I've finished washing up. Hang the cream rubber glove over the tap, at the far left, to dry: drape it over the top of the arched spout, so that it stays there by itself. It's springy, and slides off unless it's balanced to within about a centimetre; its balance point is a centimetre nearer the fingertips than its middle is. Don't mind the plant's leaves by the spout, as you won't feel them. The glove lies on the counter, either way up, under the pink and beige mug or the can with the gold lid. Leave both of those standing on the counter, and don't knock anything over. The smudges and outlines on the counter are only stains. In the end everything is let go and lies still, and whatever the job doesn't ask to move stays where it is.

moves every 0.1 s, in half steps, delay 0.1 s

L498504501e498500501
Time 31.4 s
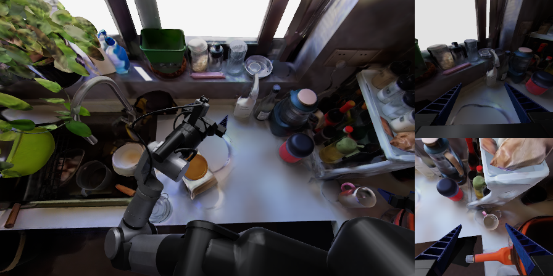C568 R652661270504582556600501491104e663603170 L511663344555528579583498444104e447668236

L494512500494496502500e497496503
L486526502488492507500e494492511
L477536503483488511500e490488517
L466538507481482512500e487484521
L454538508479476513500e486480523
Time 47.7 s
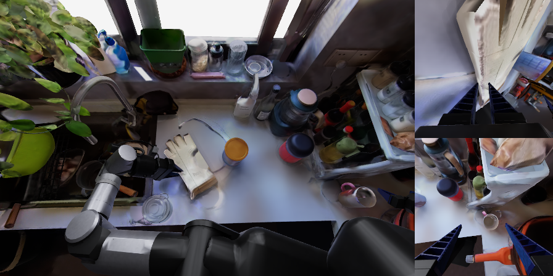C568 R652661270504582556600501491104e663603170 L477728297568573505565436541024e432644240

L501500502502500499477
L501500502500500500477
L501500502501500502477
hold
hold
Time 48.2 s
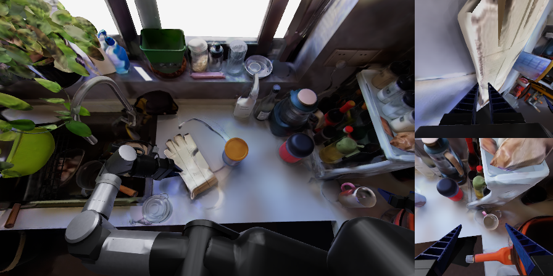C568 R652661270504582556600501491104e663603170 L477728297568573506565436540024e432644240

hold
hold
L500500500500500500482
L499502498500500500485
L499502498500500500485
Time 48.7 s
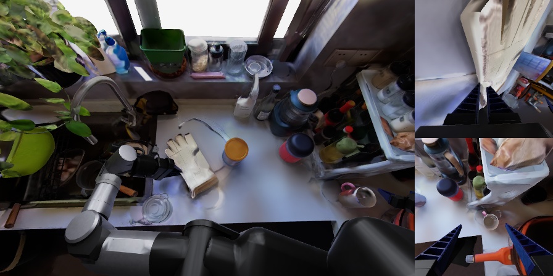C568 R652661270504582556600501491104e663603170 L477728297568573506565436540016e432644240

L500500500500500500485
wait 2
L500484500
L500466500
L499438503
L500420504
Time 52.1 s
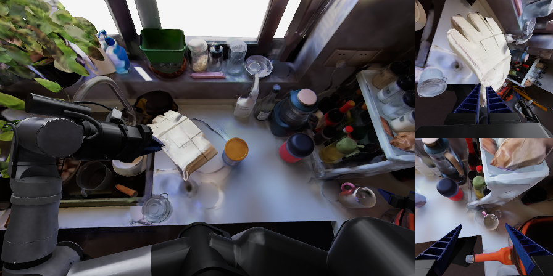C568 R652661270504582556600501491104e663603170 L468641301551581529566441547015e428611225

L466378518516478519490
L448398526521474524490e510456498
L430418531524470527490e511462489
L409446537525464529490
L398462542525464529490
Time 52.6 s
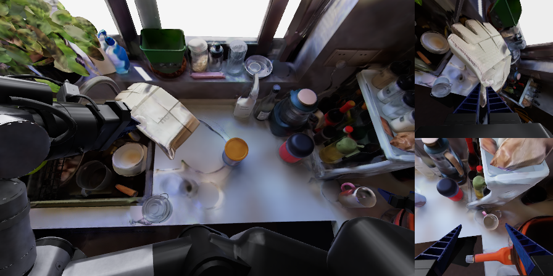C568 R652661270504582556600501491104e663603170 L452618308522581554566447554015e430602225

L404484539516474519490
L412496538511482511490
L414512537506488504490
L417520536502494499490
L418528538500496496490
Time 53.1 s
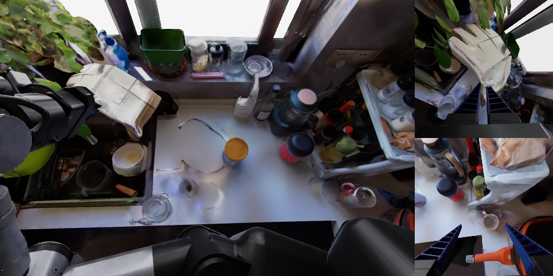C568 R652661270504582556600501491104e663603170 L430617317505577563563449558015e430602225

L415530539500498494490
L419528535498498494490
L427526532500496494490
L445518525
L462514518498498496490
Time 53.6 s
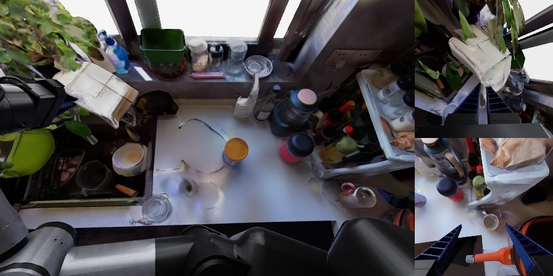C568 R652661270504582556600501491104e663603170 L410624326507578562560447560015e430601235

L483506511
L493502503
hold
hold
hold
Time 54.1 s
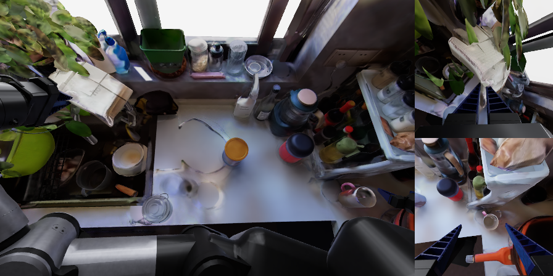C568 R652661270504582556600501491104e663603170 L407625327508578562559446561015e431600238

hold
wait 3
L500512500
L498524501
L496532502
L496534502
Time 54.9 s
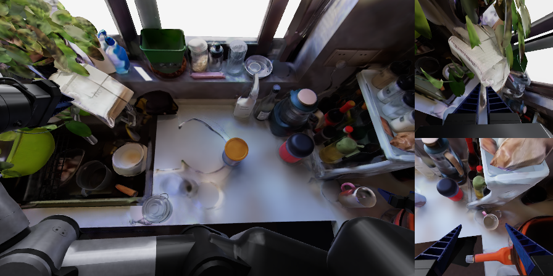C568 R652661270504582556600501491104e663603170 L407629327508578562559446560015e430601237

L498530501
L498526501
L500514500
L500506500
hold
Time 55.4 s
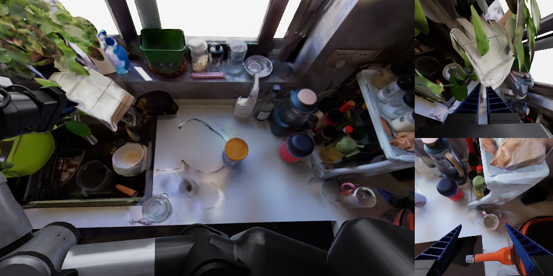C568 R652661270504582556600501491104e663603170 L407634327508578562559446560015e430603235

hold
hold
hold
L500500500502500499525
L500500500502500499525
L499500498500500500519
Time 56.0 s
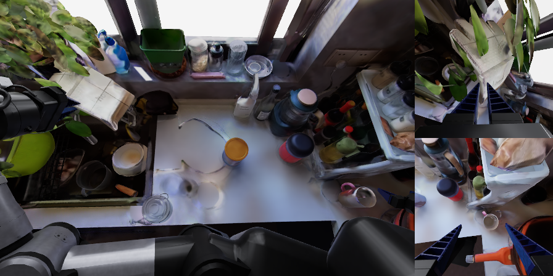C568 R652661270504582556600501491104e663603170 L407634328508578562559446560035e430603235

hold
hold
hold
hold
L499486487
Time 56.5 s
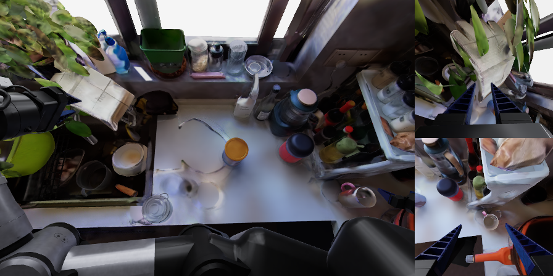C568 R652661270504582556600501491104e663603170 L407634328508578562559446560038e430603234

L497472477
L494452464
L491440452
L490434450
L491436452
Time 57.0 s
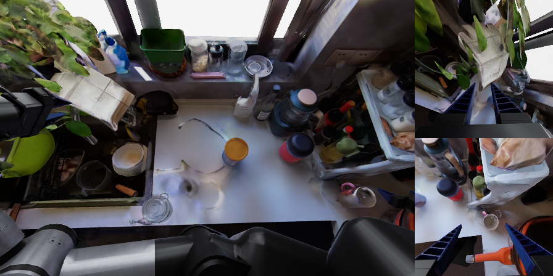C568 R652661270504582556600501491104e663603170 L406624319508578562559446560038e430601233

L494452464
L496466474
L497484488e509476490
L499494498e507482491
L494504496
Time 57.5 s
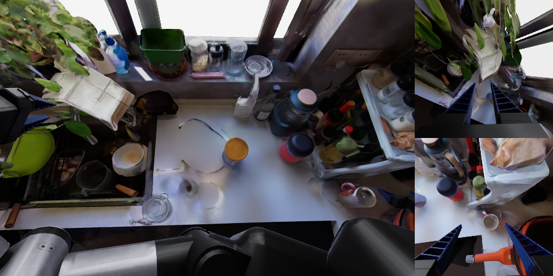C568 R652661270504582556600501491104e663603170 L406614312508578563559446559038e432596231

L497502499
hold
hold
hold
hold
